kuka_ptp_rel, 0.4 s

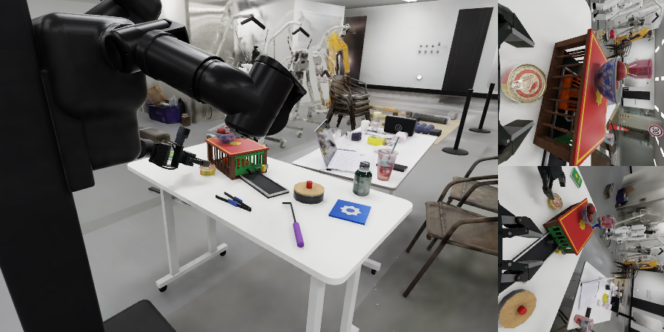R joints -14 -74 41 -138 -71 22 -24, 410 -146 260, 71 49 -51, 57 -82 1, 38. L joints -16 49 -71 -99 53 -15 51, 445 191 66, 91 0 -40, -1 -100 0, 104. Camera -326 -869 542, 66 66 -36, 70 -71 0

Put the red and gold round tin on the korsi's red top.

R: GRIP(38.7)
L: PTP_REL {A1 1.60, A2 -2.21, A3 -0.52, A4 4.69, A5 -3.07, A6 -4.41, A7 -1.14}
L: GRIP(104.3)
